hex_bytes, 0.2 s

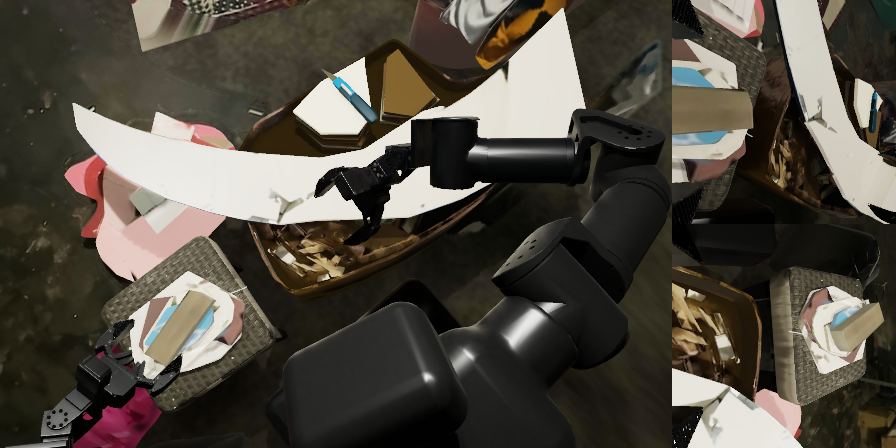R -22 1001 220, -61 70 -36, -51 -1 86, 82. L -344 995 -3, 44 62 65, 83 0 -56, 82. Camera 1142, 0 98 22, 100 0 0

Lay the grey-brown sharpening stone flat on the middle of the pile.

8008008008008008000007AA82060A8057F87F9000
